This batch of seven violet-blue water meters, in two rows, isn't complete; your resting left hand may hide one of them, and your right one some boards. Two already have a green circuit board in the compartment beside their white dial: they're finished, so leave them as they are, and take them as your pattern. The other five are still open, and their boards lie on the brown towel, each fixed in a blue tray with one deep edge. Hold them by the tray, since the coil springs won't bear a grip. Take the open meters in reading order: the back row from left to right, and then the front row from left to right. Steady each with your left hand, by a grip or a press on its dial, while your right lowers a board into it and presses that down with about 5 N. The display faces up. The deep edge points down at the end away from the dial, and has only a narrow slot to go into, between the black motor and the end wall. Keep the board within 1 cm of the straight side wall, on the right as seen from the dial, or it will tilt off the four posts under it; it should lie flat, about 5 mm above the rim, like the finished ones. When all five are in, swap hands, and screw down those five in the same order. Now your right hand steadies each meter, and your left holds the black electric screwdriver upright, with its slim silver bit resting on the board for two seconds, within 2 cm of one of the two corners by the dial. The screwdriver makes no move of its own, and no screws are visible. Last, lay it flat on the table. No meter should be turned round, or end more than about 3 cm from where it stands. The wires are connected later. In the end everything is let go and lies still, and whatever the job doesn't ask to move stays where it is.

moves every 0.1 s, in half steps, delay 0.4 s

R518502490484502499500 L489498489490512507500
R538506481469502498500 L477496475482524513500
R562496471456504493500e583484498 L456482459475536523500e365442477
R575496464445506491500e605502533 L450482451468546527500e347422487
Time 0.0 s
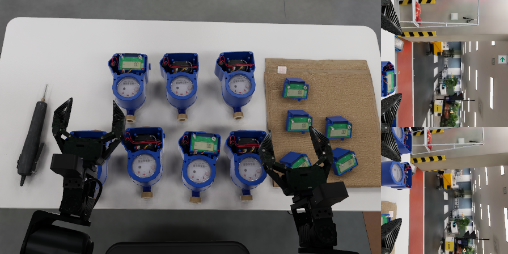C572 R561682317487508599599504513094e561665167 L450680333505497600600500495094e429674183

R576488462443502486500 L444476448466548531500
R584486465442504488500 L440478450468546530500
R599480459438506487500e660508688 L439478451468548530500
R572480475456506491500e653480636 L456484474482526519500
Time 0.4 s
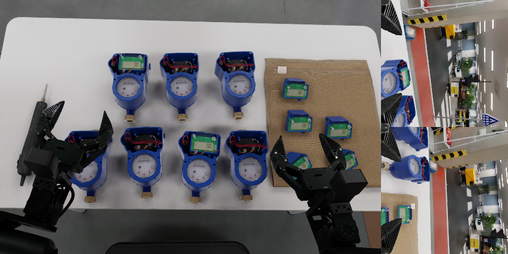C572 R569686312490535593599507508094e569664168 L446680327526515596596506473094e413667181

R593490457440504486500e723398621 L456486476480524520500
R597482452438502484500e734348598 L458496454466540523500
R604480448435502484500e730310585 L436482457468546530500
R596476457448504485500e682330566 L444488465473536524500
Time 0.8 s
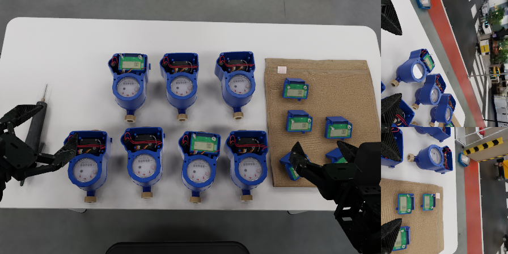C572 R578688308492561579600507504094e584668185 L437677317550542576580513441094e388650184

R577478467462506488500e625364544 L457492475479526519500
R551488482477506492500e562420525 L479498487489514509500
R521500496493502496500 L489500500
R501504496 L496502499
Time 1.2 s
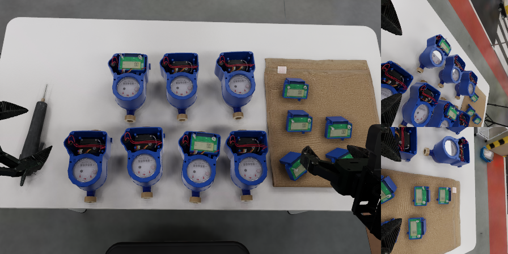C572 R585689303494577564600505504094e606657195 L429675308559564549558509419094e376636193

hold
hold
hold
R513518496499492501495 L527510512503494497491
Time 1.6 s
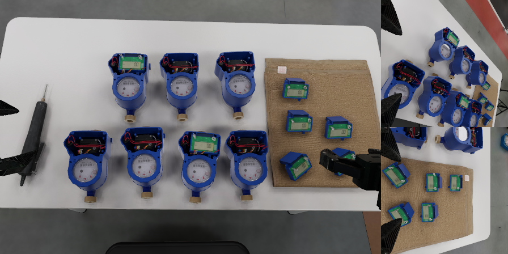C572 R593686300499585553600501501094e620642200 L425674306559570539550506414094e373629197

R527534493499484501495 L553516526504490493491
R549552492500478503495e477526475 L592524534507490487476
R558562489500472506500e513454438 L609530548508486486480
R570578477497462503490e536404420 L622534547508486483470
R582594468496452501491e542386429 L621532548510486484479
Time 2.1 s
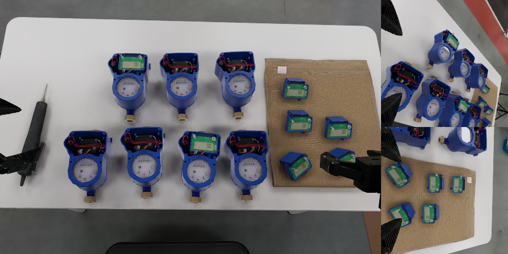C572 R595689299496585552600501506092e619643199 L427676308559569542553507416092e373630199

R584606459494446500493e538392453 L622534547510486484471
R586614450492442500500e535410481 L621534548510484484479
R567602446489454500500e525442503 L625530550508484483471
R549578456489476500500 L626530551508486483479
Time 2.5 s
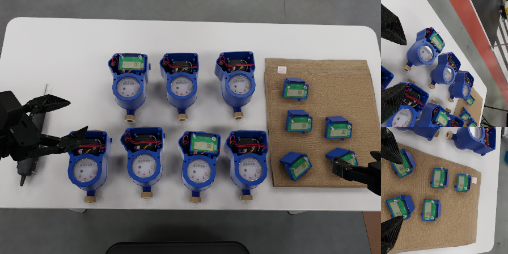C572 R603698300487584553598504517085e619641193 L448681319559559554564507423064e374634208

R522532486497490500500 L625528552511484483472
R508512494 L622532550510484482480
L599528536506488486478
L572522529504490490487
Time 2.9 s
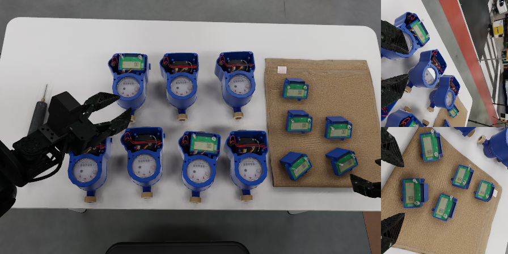C572 R617715294471585545589506546080e624627189 L470689329557549566574505433033e384651219

L537508517503496494494
L516504504
hold
hold
